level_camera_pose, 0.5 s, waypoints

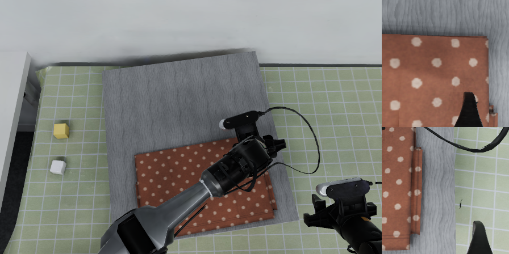R 298 788 151, -9 80 59, 99 0 16, 43. L 162 846 285, 23 90 37, 94 -31 16, 44. Camera 1005, 0 93 38, 100 0 0
R575697288491580559599500516043 L540712321523590537594469516044

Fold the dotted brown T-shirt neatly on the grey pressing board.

R575697288491580559599500516044 L543719327522590538592468521044
